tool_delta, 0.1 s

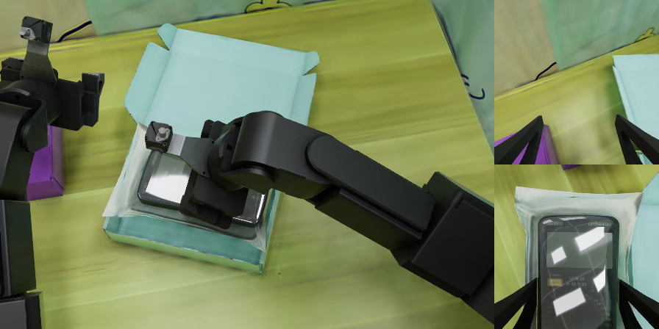R -65 677 275, -48 87 12, 23 -1 97, 78. L -241 651 426, 18 58 80, 97 1 -23, 75. Camera 775, 0 91 41, 100 0 0

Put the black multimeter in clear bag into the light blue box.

R491500523499500500489 L500500500500500500499
